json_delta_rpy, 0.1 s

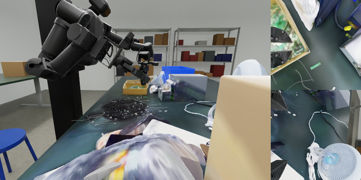R 380 -328 214, 79 22 -57, 27 -96 1, 108. L 364 215 95, -1 0 -100, -51 -86 0, 21. Camera 352 -943 323, -5 97 -24, 100 5 0

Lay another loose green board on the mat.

{"left": {"position": {"x": -3.0, "y": 13.9, "z": -0.7}, "rotation": {"roll": 0.2, "pitch": 0.1, "yaw": -3.1}, "grip": 0.20}}
